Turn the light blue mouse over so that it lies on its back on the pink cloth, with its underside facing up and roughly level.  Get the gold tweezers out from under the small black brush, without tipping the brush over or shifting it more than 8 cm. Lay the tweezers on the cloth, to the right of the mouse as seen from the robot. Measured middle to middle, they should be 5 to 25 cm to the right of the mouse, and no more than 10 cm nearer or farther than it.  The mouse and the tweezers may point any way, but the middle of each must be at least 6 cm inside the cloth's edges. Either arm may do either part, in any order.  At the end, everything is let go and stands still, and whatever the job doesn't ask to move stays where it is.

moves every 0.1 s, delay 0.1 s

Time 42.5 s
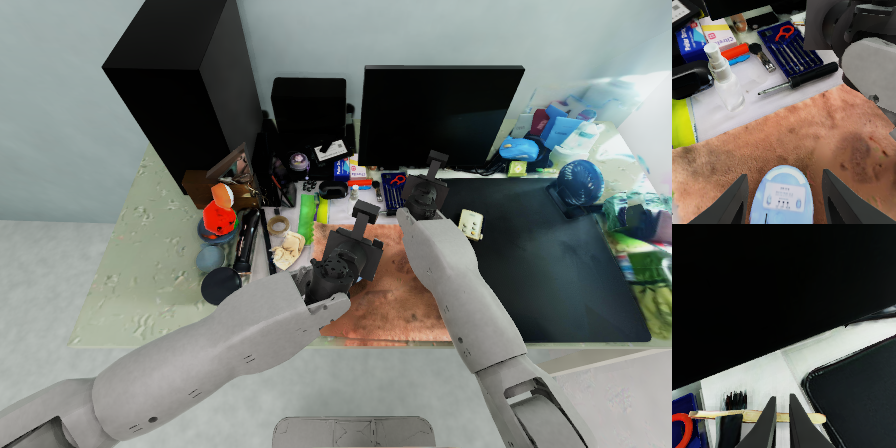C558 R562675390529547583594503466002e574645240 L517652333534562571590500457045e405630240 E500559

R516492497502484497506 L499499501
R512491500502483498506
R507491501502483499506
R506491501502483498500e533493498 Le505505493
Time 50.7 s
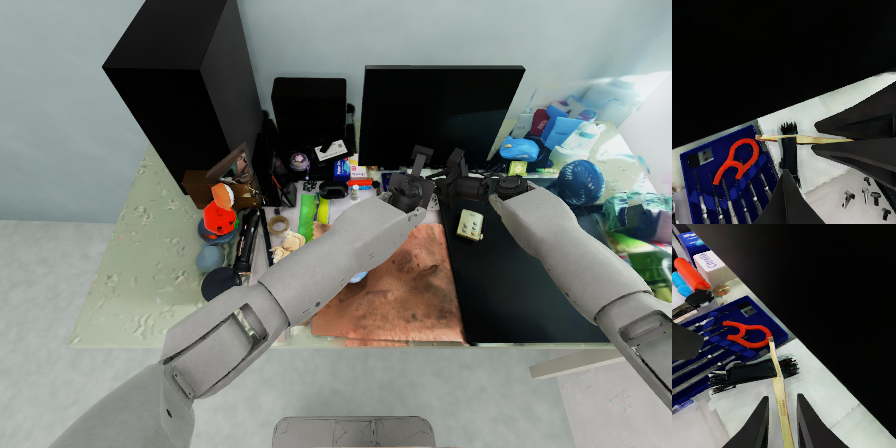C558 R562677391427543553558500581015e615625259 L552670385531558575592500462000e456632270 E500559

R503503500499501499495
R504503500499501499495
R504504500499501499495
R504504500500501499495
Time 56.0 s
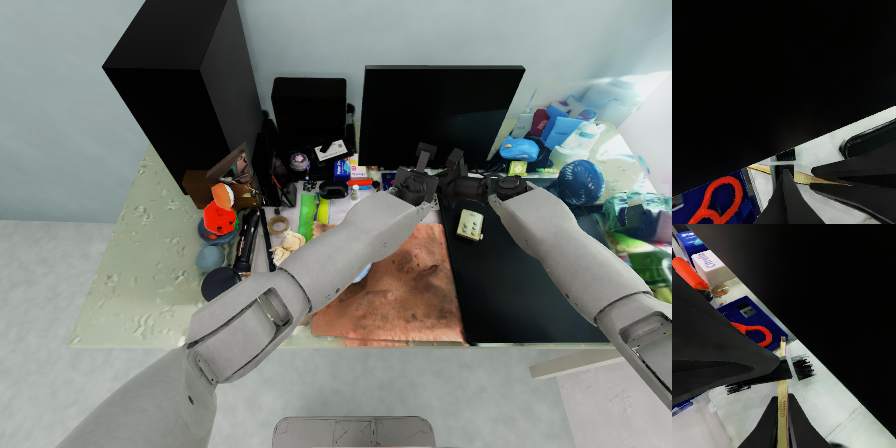C558 R563677391427544553559499581006e617624258 L558675393532556576592500462000e465628274 E500559

R515497489498500499500
R516497488498500498500
R510497492
R507496494499499500500
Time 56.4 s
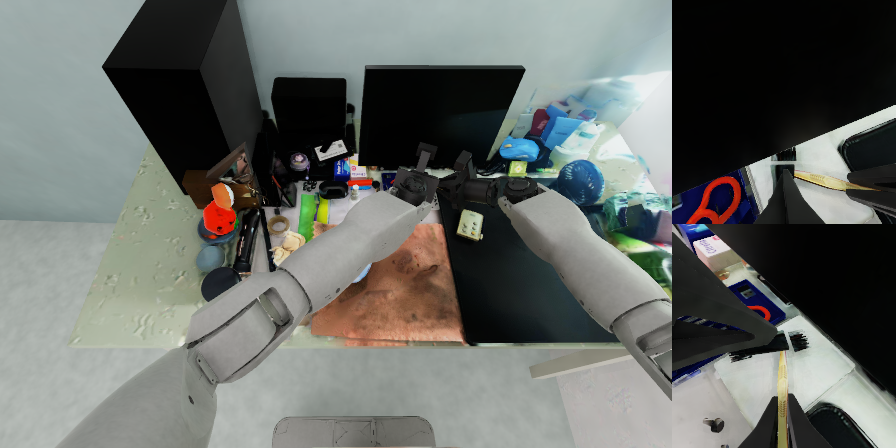C558 R569677388430547553560500580006e621624255 L558675393532556576592500462000e465628274 E500559

R506495494
R506496492499499500500
R505496494
R504496495
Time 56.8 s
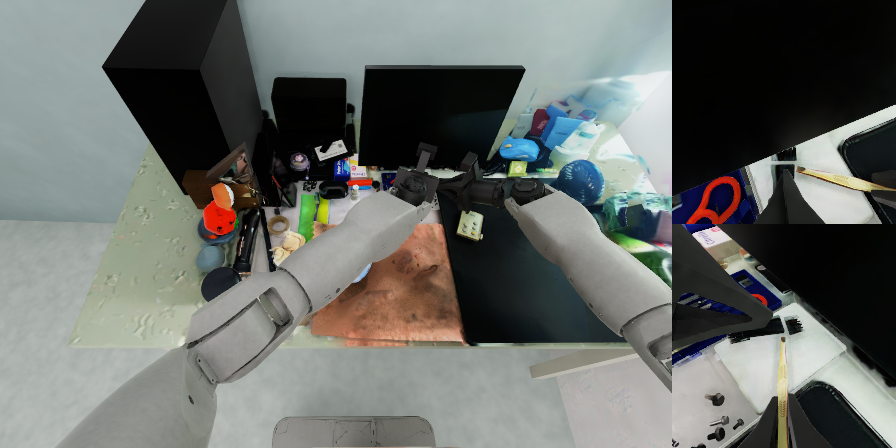C558 R571677386430549553560500580006e623623253 L558675393532556576592500462000e465628274 E500559

R503494495499499500500
R504495494
R506495494
R503495495
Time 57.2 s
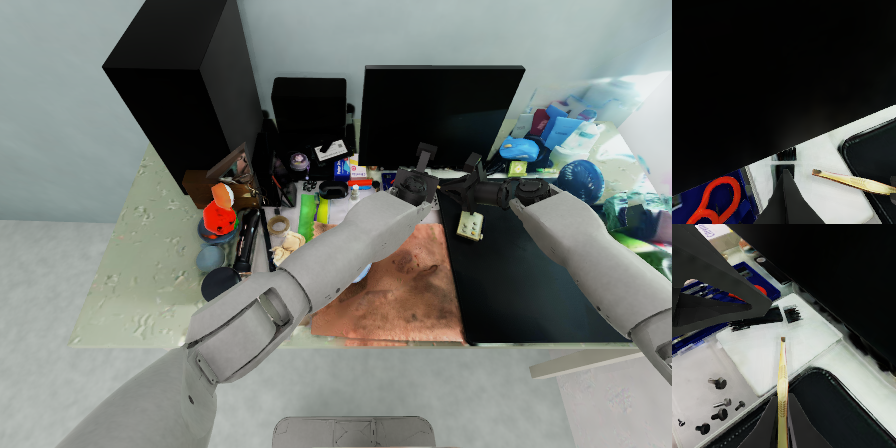C558 R573677385431550552561500580006e625622252 L558675393532556576592500462000e465628274 E500559

R501496497
R498496498
R497495498
R497495499
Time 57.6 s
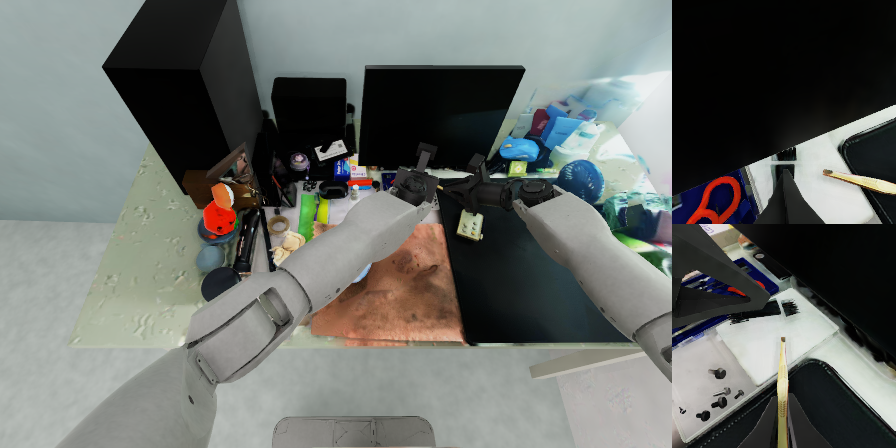C558 R574677384431550552561500579006e626622251 L558675393532556576592500462000e465628274 E500559

R497495499
R498496499
R498497500
R499498500
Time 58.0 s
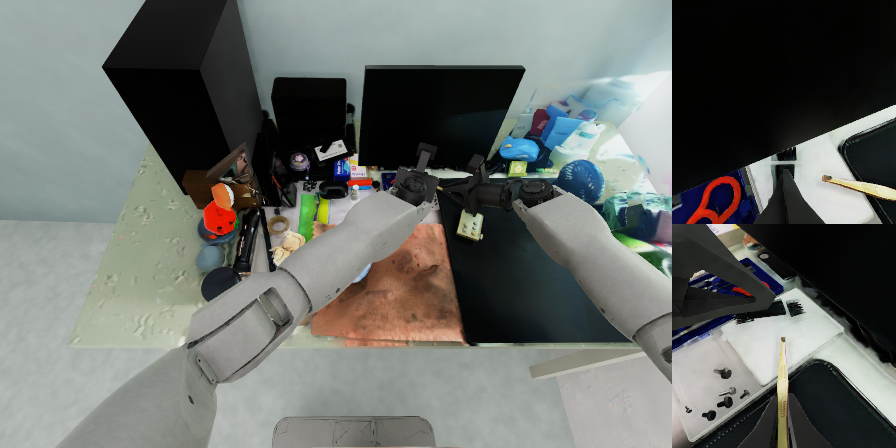C558 R574677383430550551560501580006e626622251 L558675393532556576592500462000e465628275 E500559

R500498501
R499498501
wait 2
L500495500
L500490500
R500486493 L500484498
R500473486 L500479497
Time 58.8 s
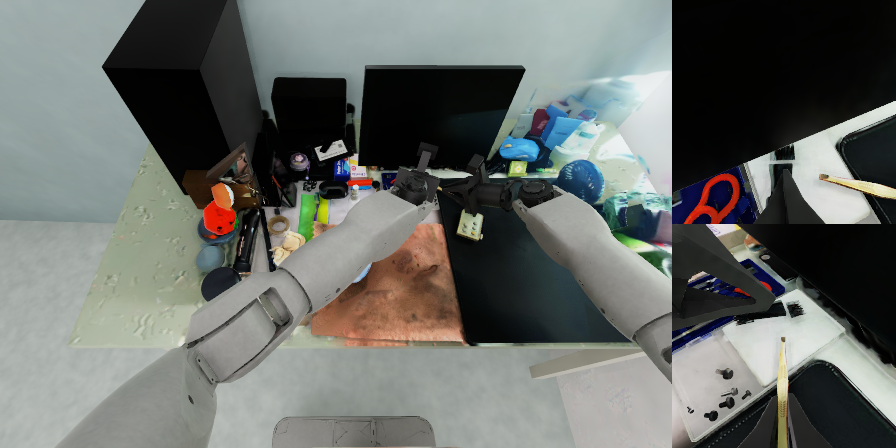C558 R573675383430549551559501581006e627622250 L558673391532558575592500461000e464628274 E500559

R503480489 L498484500
R502482481 L492483485501500499514
R495476468 L487477470501500500510
R485483459499500500500 L485476465501500499517
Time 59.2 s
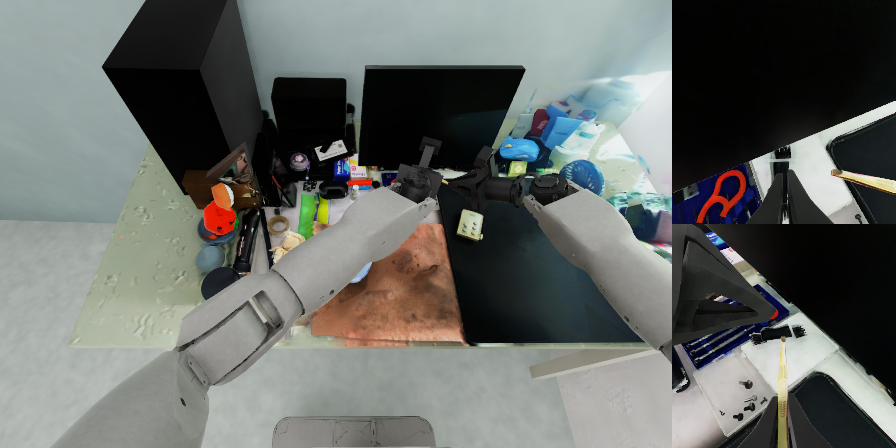C558 R571661374430548552560500580006e634620242 L556663384532557576592501461012e458631271 E500559

R487499463499503499500 L484481468500500499510
R486507465499505499500 L486482469500500499506
R488507473 L491487481e489509483
R487506474499501501500 L490487481500500499512e490509483
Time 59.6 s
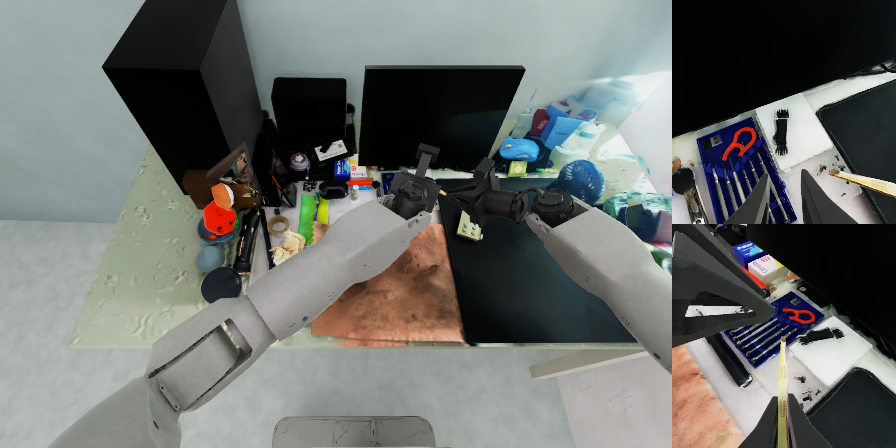C558 R566661363432549555563500578006e638620232 L551659375532557576592500461019e450635264 E500559

R488504474499503500500 L487485475500499499512
R485501469500503500500 L489479467501500498506
R488506475e499506480 L489489479
R488508475499502500500e497507479 L484492482500500500512
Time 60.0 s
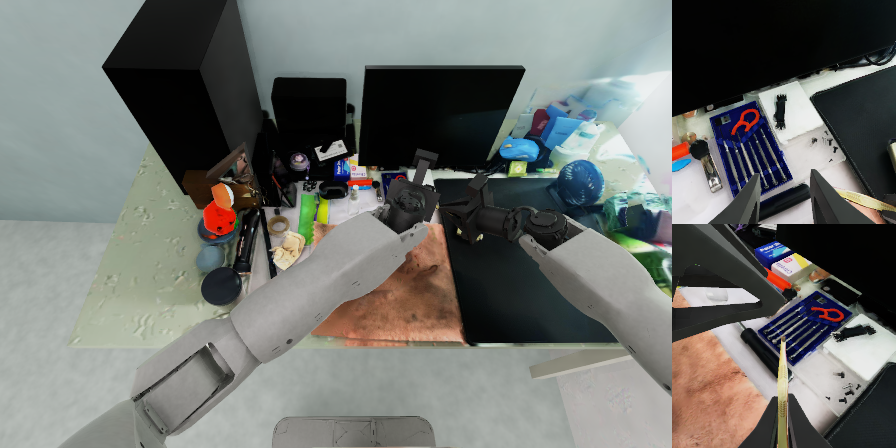C558 R560661354434548557565500576006e639621224 L547653365532557576592500461030e444638258 E500559

R487505474499504500500 L478490478500500500512
R480503466499503501500 L475484473501500499506
R487505476 L482493481
R489508477499502500500 L482497481500501500510
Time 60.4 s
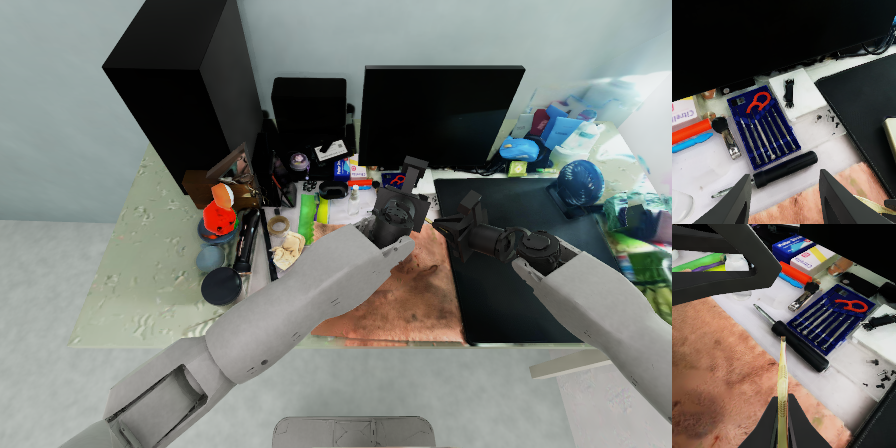C558 R555662344436548560569500573006e639622216 L539650356532557575592500461041e436639252 E500559

R489507477500503500500 L477494479501501500510
R484505471501503501500 L472489476501500499506
R488507477 L477497484
R491510483 L479499483500500500511
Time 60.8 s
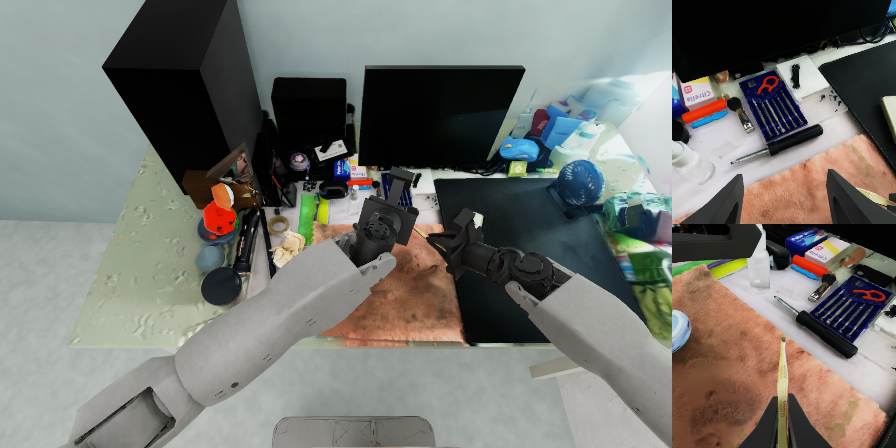C558 R551664336439547563572500570006e638623209 L530649349532557575592500460051e427639245 E500559

R493510490 L477495479501501500510
R495509492 L473491474501501499506
R496507494 L477497484
R496512492e493505492 L479497484500500500510
